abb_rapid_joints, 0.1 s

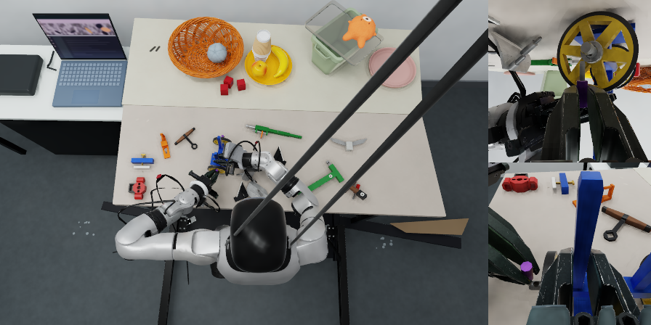R joints -50 -12 36 11 22 24 38, 289 130 76, 13 93 -36, 99 -13 1, 10. L joints 5 96 -21 -43 107 0 -12, 245 129 69, 72 -47 -50, 54 84 -2, 7. Camera -37 39 1046, 31 0 -95, 1 -100 1
T_ROB_R: MoveAbsJ [-50.2,-12.0,36.2,11.1,22.5,23.8,38.4], vmax, fine, tool0;
T_ROB_R: g_MoveTo 9.9;
T_ROB_L: MoveAbsJ [5.5,95.6,-21.1,-42.7,106.8,-0.3,-11.6], vmax, fine, tool0;
T_ROB_L: g_MoveTo 7.0;

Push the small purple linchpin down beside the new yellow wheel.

T_ROB_R: g_MoveTo 0.0;
T_ROB_L: MoveAbsJ [5.5,95.7,-21.1,-42.6,106.8,-0.8,-13.1], vmax, fine, tool0;
T_ROB_L: g_MoveTo 0.0;
